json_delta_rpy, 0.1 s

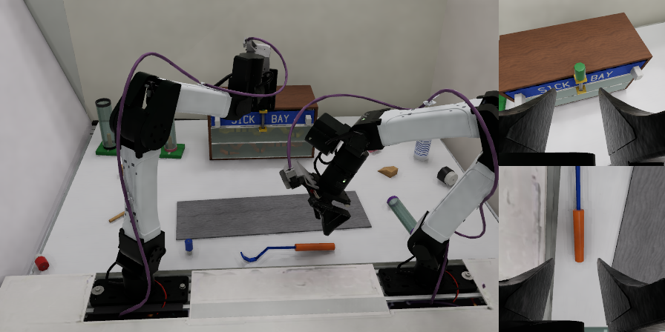R 108 -89 92, -8 48 -88, 99 14 -1, 54. L 446 30 243, 95 -24 -19, -25 -97 -2, 53. Camera -765 120 822, 83 -5 -55, -5 -100 0

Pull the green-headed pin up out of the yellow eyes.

{"left": {"position": {"x": 7.8, "y": -4.2, "z": -6.1}, "grip": 0.46}}
